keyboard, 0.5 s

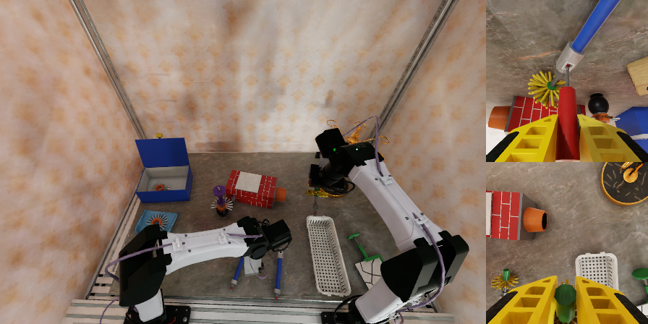R 247 573 439, -2 93 38, 98 9 -16, 16. L 10 709 306, -9 87 49, -99 -2 -15, 15. Camera 823, -1 72 69, 100 1 0

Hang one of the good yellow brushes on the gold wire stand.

R> d42 r58 w8 i11 q1 l2 x16 L> d1 r1 x15
